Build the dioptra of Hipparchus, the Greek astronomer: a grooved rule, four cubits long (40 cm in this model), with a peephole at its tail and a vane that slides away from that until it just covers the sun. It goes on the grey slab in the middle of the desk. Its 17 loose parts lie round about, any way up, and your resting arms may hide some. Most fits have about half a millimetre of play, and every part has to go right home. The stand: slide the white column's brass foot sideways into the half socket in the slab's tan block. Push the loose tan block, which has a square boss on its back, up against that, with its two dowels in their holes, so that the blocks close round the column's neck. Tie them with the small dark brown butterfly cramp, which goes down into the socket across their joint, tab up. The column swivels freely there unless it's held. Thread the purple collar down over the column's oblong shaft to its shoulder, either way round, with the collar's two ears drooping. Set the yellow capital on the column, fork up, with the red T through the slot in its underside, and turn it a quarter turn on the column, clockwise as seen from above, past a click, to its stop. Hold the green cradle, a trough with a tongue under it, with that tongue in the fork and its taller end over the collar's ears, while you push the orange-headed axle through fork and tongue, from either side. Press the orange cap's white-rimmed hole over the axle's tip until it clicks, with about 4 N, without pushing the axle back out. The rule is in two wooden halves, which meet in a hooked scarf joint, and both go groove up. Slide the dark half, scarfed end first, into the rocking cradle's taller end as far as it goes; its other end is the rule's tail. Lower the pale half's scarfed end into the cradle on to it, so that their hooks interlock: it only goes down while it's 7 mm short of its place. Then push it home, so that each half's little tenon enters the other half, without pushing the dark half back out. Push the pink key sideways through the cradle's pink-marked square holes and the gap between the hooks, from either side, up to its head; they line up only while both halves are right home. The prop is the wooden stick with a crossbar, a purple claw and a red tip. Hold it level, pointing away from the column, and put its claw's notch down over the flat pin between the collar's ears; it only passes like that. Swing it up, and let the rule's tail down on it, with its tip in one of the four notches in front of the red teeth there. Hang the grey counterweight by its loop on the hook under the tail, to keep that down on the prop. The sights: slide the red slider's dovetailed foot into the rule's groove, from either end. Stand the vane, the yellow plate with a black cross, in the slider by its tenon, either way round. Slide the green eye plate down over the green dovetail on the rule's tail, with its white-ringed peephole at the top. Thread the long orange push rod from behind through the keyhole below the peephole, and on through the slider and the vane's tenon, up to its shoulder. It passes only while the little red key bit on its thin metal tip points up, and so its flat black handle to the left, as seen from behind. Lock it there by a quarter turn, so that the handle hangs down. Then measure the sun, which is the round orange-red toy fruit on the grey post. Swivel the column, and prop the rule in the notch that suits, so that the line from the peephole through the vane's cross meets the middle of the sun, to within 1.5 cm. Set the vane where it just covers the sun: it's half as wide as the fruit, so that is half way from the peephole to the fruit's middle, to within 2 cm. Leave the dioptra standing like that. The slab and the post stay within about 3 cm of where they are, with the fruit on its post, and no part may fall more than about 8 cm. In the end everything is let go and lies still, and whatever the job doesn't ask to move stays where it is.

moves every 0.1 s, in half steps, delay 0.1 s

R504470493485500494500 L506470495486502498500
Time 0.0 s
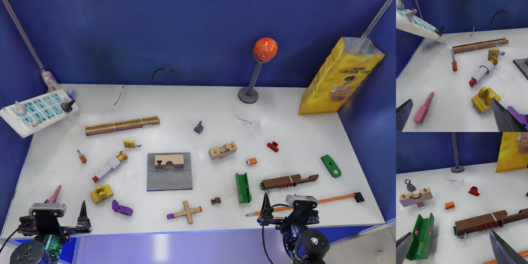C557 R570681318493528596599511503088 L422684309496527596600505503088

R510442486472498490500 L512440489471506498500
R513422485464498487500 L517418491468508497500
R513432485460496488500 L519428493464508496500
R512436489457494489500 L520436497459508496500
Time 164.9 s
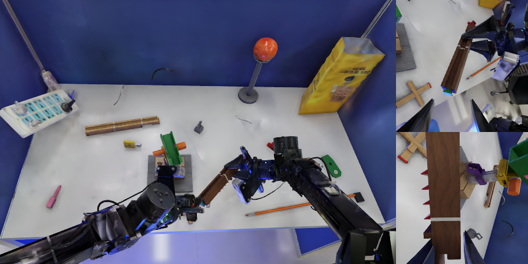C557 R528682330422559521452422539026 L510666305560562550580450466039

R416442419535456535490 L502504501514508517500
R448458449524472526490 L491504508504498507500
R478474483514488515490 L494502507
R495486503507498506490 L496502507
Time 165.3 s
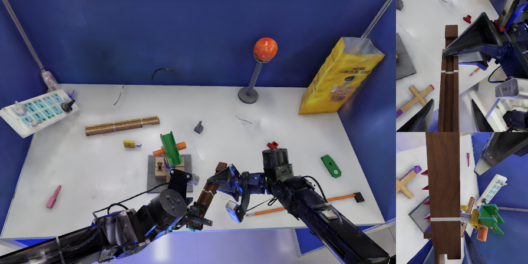C557 R518676320412545514458412520026 L511667304559563550581457460039

R495490503505498506490 L496500505
R495490503503498505490 L497502503
R497490503
R498492501
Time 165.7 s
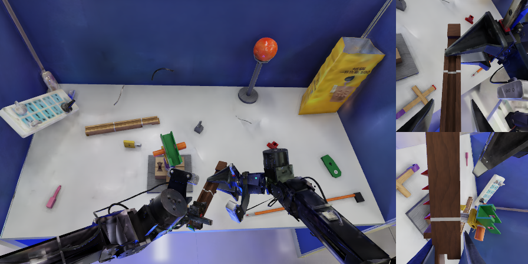C557 R518676320411544514458411519026 L511667304558563552582458460039

R498494501
R498496501
hold
hold
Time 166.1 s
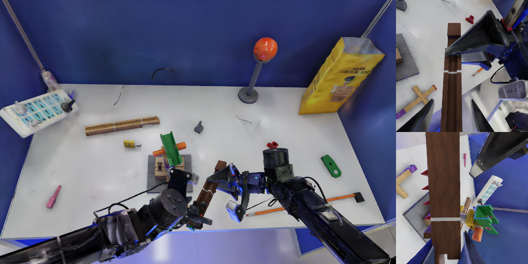C557 R518675320411543514459410518026 L511667304558563552582458461039

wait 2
L508510509
L516518515
L518518518
L516510515
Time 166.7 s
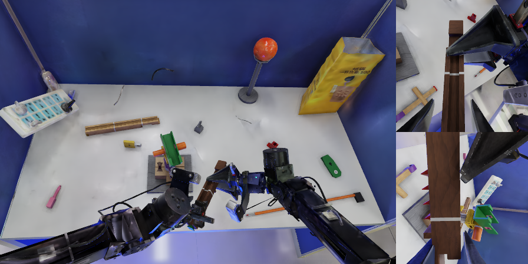C557 R518675320411543514459410518026 L512670306556565552583459461039

L516506511
L514506508
L514506508
L511502505
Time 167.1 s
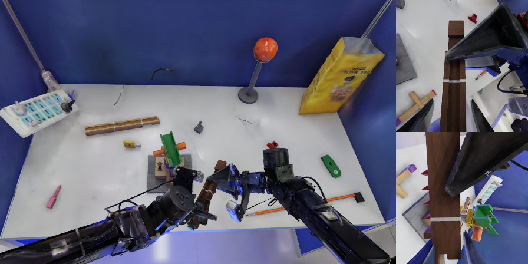C557 R518675320411543514459410518026 L514672308556564552583459461039

L511502505
L512504508
L510504507
L508500502
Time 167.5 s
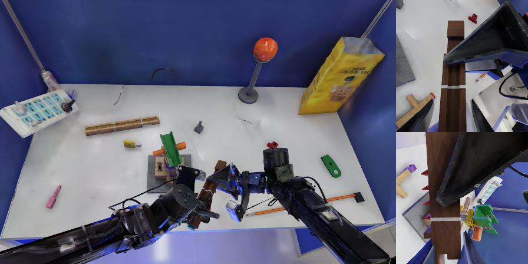C557 R518675320411543514459410518026 L515674310556564552583459461039

L506496500
L504496499501502498476
L504496499501502498476
L504498499501502498486
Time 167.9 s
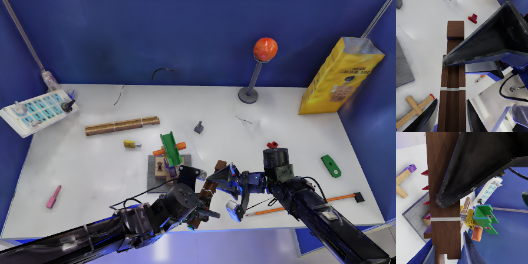C557 R517675320411543514460410518026 L516674310557564552582458461026

L502500501500500500489
L502498501500500500489
L502498501500500500489
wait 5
R501500498
R501500498500500500514
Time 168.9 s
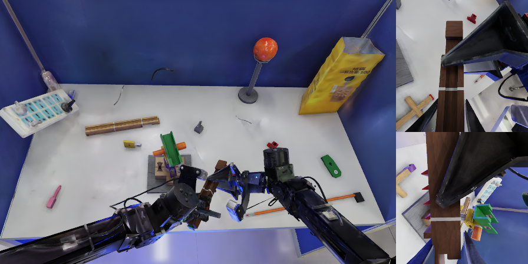C557 R518675320411543514460410518026 L516673310557564552582459461026

R501500498500500500512
R500500500500500500508
R500502500
hold
